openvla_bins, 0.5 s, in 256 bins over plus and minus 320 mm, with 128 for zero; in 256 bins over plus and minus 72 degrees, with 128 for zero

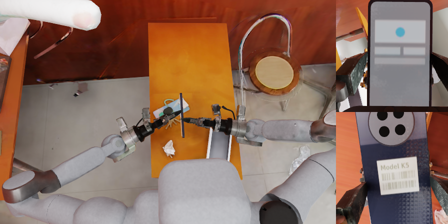R 56 29 1158, -99 -15 0, 0 3 100, 78. L 48 -1 1159, 88 -47 2, 1 -3 -100, 78. Camera 1273, -1 -37 -93

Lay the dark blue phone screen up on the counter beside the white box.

128 128 128 128 128 128 255 128 128 128 128 129 128 110
